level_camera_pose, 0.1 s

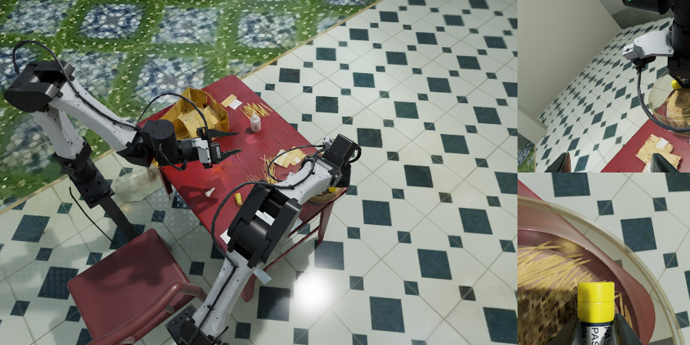R 224 874 543, 31 82 47, 95 -23 -23, 18. L -61 706 538, 96 7 27, 16 64 -75, 40. Camera 909, 0 84 54, 100 0 0
R556718386531582547595477477018 L485676385596507527516564425040

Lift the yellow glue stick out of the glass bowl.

R554708385528584547595482475004 L485676385596507527516564425041
